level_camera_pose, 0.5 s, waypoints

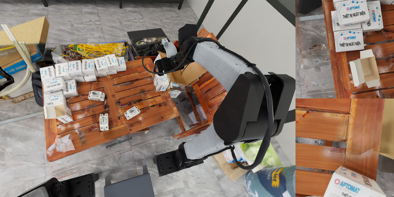R 145 465 405, -29 89 36, 87 9 48, 87. L -328 278 154, -11 88 47, 97 -1 24, 98. Camera 583, 13 88 45, 99 -15 0
R536616351471589536587509548087 L418569289489588547597499524098

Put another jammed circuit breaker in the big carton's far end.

R511618308499594534582481554088 L418569289489587547597499524098
